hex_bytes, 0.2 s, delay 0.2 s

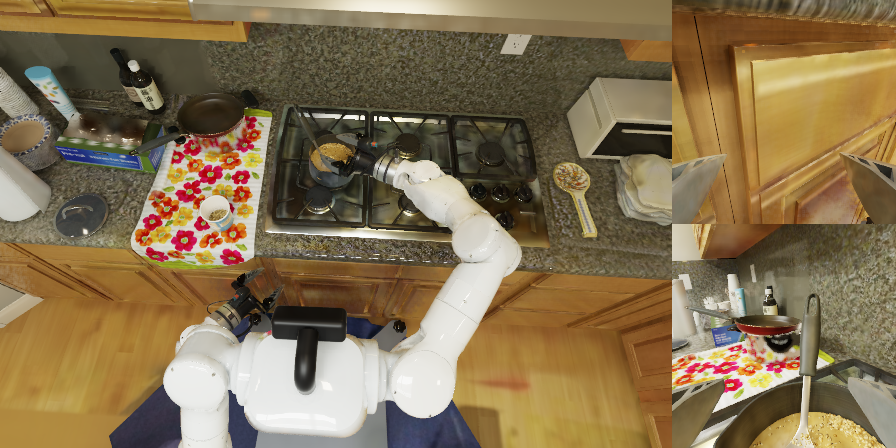R -3 912 724, -85 13 51, 53 8 85, 86. L -197 1218 427, 60 26 76, 79 -1 -62, 86. Camera 1087, 1 89 46, 100 -1 0

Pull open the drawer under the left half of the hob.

80080080080080080001282F80188F800800800000
